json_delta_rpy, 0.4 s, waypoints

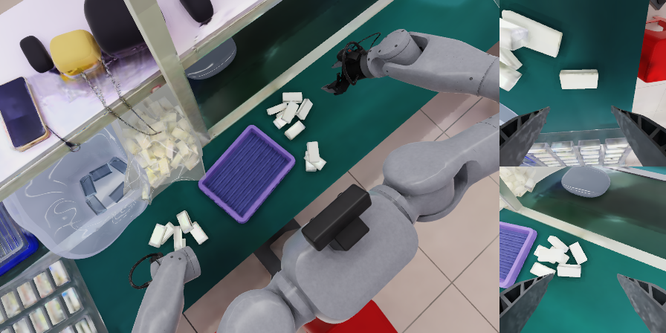R 347 -393 191, 49 22 -84, 39 -92 -1, 82. L 203 400 93, 9 41 -91, -97 23 0, 81. Camera 120 124 1089, 18 -15 -97, -64 -77 0

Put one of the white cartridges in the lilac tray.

{"left": {"position": {"x": -3.9, "y": 32.3, "z": -3.9}, "rotation": {"roll": -3.2, "pitch": 3.1, "yaw": 2.0}, "grip": 1.00}}
